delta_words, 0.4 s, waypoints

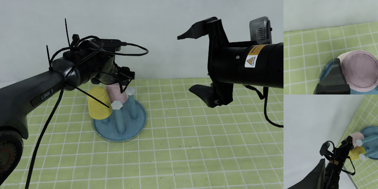R 93 259 317, -50 52 69, 26 85 -45, 100. L -96 433 466, 4 80 60, 100 1 -9, 58. Camera 575, -2 74 67, 100 2 0

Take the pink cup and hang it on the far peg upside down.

R right 0 open 1 L up 1 tipaway 0 open 14
